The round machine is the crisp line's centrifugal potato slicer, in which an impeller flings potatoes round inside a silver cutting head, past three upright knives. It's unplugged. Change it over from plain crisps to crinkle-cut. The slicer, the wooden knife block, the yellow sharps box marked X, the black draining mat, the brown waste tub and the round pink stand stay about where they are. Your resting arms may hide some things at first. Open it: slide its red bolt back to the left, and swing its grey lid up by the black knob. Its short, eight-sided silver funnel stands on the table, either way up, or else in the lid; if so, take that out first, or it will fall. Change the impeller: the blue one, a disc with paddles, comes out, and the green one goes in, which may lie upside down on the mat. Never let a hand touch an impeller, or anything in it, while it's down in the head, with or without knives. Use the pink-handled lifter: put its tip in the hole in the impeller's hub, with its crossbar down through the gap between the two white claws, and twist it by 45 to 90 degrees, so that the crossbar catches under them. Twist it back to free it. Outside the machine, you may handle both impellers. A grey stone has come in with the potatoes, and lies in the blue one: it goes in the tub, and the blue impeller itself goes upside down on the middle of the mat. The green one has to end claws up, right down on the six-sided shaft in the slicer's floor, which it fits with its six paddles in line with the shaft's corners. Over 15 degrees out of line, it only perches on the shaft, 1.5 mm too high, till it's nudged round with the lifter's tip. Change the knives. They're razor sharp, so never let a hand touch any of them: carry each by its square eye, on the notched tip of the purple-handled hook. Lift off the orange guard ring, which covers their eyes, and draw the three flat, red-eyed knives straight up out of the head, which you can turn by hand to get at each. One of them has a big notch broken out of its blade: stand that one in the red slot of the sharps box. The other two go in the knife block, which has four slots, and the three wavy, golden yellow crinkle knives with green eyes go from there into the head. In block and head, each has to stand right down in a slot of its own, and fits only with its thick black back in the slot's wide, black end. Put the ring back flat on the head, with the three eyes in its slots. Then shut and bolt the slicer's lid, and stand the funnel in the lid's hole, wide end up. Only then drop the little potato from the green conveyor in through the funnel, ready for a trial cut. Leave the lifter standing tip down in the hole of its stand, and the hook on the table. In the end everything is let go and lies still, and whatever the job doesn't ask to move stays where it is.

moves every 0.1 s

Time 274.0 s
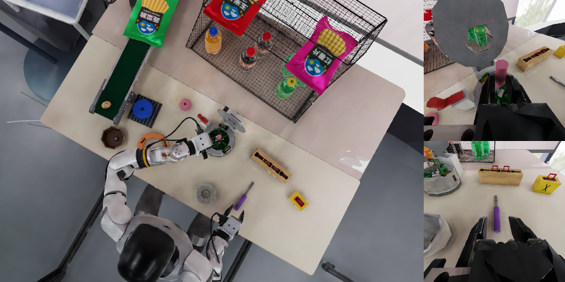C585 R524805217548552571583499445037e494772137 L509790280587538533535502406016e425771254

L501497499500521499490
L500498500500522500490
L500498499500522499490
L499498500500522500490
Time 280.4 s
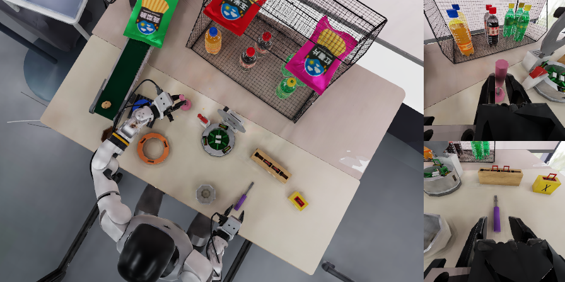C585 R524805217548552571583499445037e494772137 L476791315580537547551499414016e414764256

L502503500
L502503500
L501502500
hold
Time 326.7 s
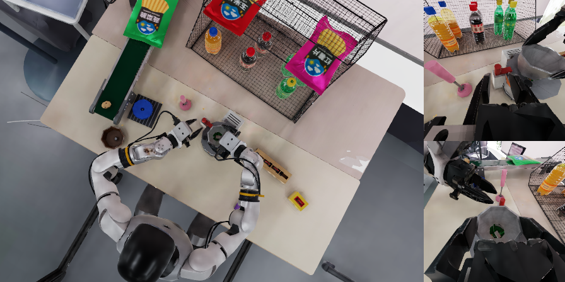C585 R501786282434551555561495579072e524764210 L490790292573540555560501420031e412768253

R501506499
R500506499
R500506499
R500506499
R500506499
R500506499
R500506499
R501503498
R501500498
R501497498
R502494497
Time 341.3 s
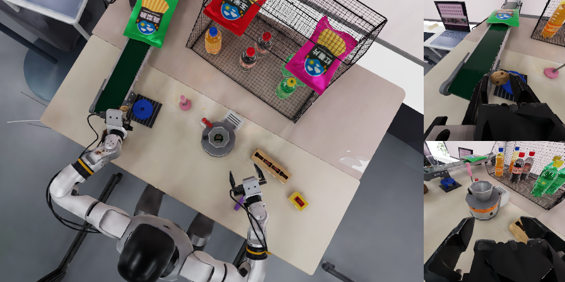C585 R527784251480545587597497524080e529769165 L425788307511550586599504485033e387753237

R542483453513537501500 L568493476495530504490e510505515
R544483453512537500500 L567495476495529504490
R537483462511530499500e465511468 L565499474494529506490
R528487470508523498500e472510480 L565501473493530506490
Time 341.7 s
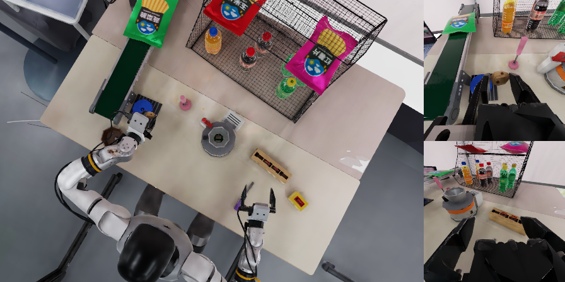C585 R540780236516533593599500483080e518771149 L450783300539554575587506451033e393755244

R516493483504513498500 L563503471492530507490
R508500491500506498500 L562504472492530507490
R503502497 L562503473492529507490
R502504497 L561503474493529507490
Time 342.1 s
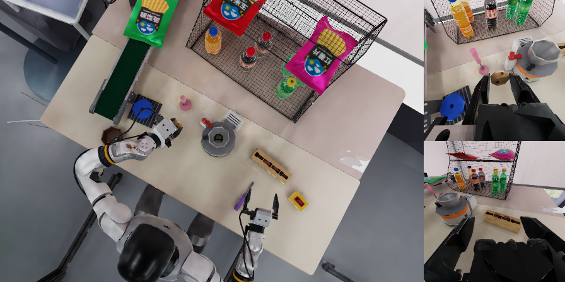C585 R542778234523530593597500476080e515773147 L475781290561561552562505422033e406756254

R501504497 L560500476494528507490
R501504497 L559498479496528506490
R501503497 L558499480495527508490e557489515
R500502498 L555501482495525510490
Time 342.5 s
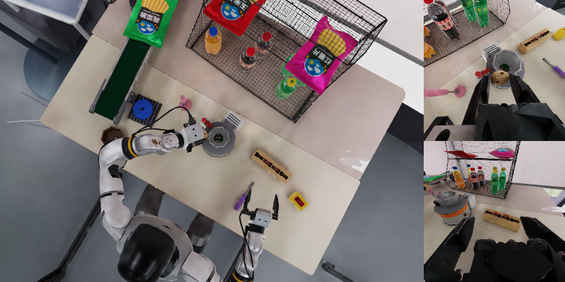C585 R543779233524531592597499475080e514773147 L498780280570567523530501405033e425753260

L540510490494517520490
L525518498494509528490
L509525505496502527490
L502525507498499520490
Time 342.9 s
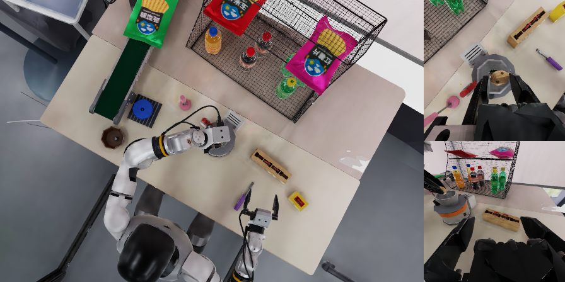C585 R543779233524531592597499475080e514773147 L508786277552585508517499401033e445744260

L496520508500498511490
L501509505502499504490
L503500504503500500490
L504498501503501500490
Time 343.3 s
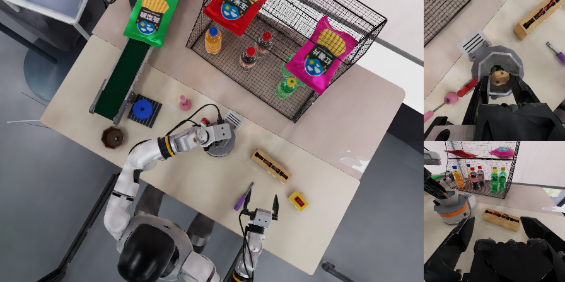C585 R543779233524531592597499475080e514773147 L506791279546588508519498402033e448744258

L503496501503501500490
L503496501503501500490
L503496501503501500490
L503496500503502500490
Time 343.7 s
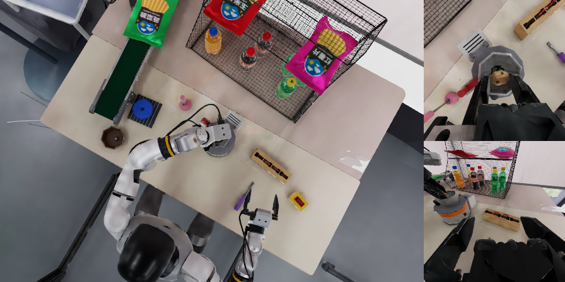C585 R543779233524531592597499475080e514773147 L507791279546588508519499402033e448744258

L503496500
L503496500
L502497501
hold
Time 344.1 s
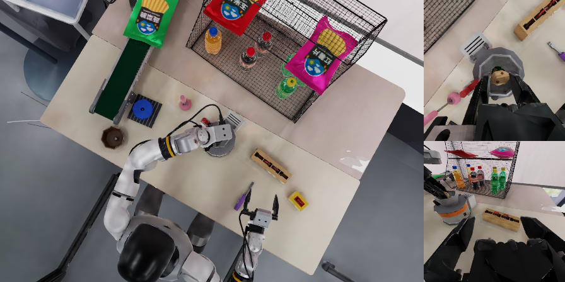C585 R543779233524531592597499475080e514773147 L507790279546588510518501402033e449744258

hold
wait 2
L500500500500499500514
L500500500500500500512
L500500499499500500510
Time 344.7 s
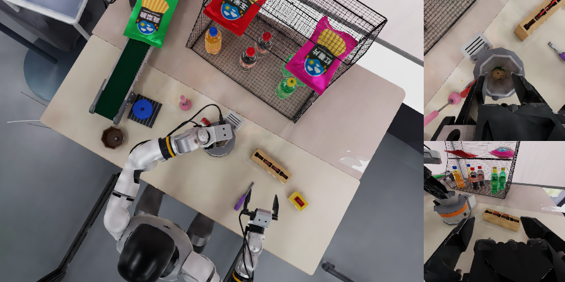C585 R543779233524531592597499475080e514773147 L507790279546588510518502402043e449744258

hold
hold
hold
hold
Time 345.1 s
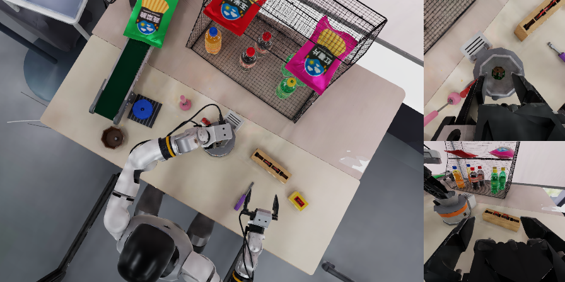C585 R543779233524531592597499475080e514773147 L507790279546588510518501402043e449743258

hold
L498494499
L497487499
L493476498
L491467498
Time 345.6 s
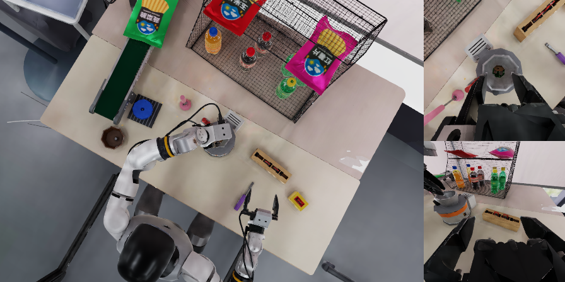C585 R543779233524531592597499475080e514773147 L506784280546588511518502402043e446742259

L474475501502494493500
L459487502505490487500
L446493504509486481500
L450489498512488478500e418533494
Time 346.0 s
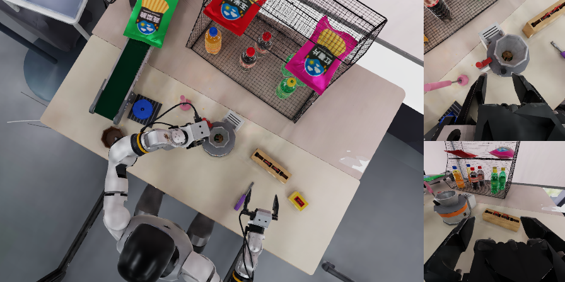C585 R543779233524531592597499475080e514773147 L489783282554581523533504406043e427750261

L451484501514487475500e415521479
L449486504514485475500
L455487500514487474500
L452481507517485473500
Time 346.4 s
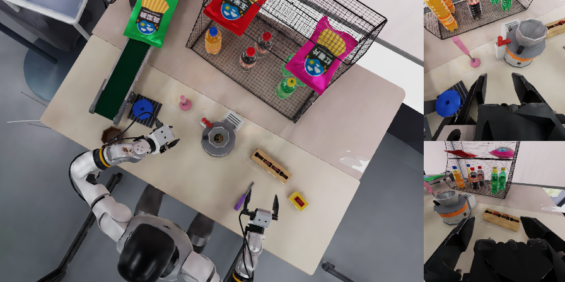C585 R543779233524531592597499475081e514773147 L467786283563564544554504416043e398757248

L453478510519485473500
L451476512520485474500
L461472515519488479500
L468473515517491484500
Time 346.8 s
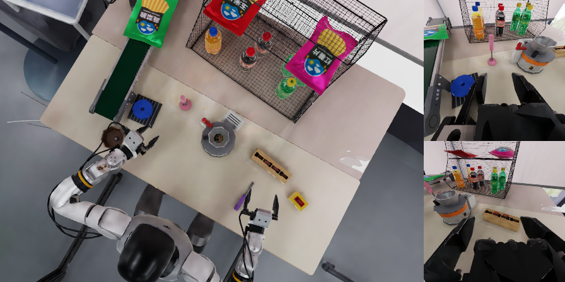C585 R543779233524531592597499475081e514773147 L450783286567538564570498429043e384759227

L483483508511496493500
L490494503505498498500
L497498500
L497502499
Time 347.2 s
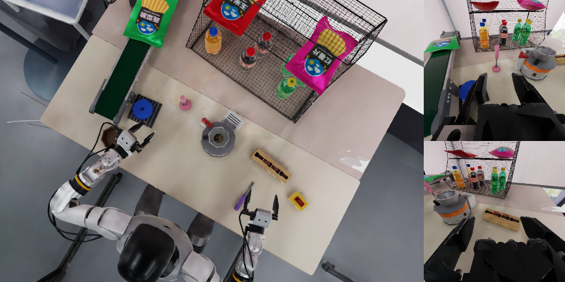C585 R543779233524531592597499475081e514773147 L447779288567530568572500430043e383761223

L497503499
L497503498
L498502499
hold
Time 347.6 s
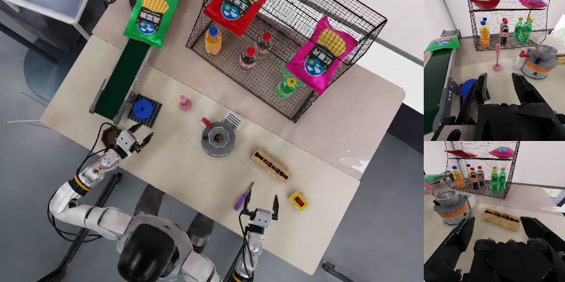C585 R543779233524531592597499475081e514773147 L446780288566530569572500431043e383761223

hold
hold
hold
hold
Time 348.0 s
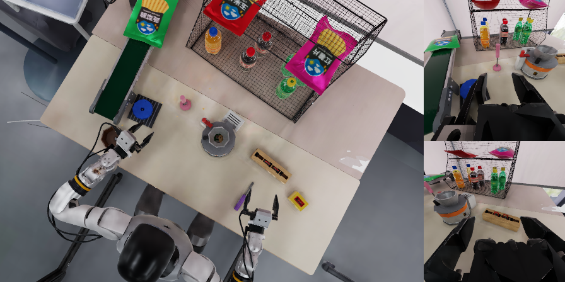C585 R543779233524531592597499475081e514773147 L446780288566530569572500431043e383761223

hold
hold
hold
hold
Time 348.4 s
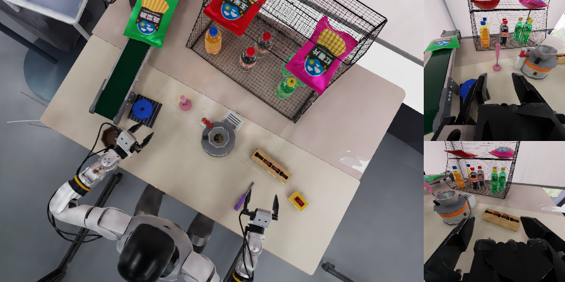C585 R543779233524531592597499475081e514773147 L446780288566530569572500431043e383761223

hold
hold
hold
hold
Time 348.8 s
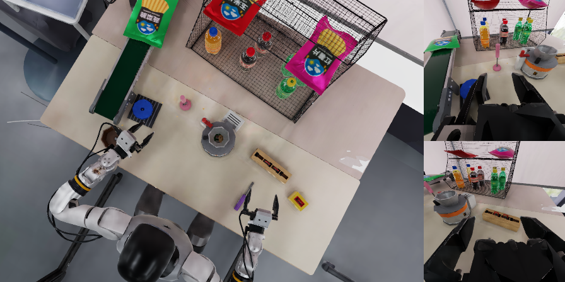C585 R543779233524531592597499475081e514773147 L446780288566530569572500431043e383761223

done
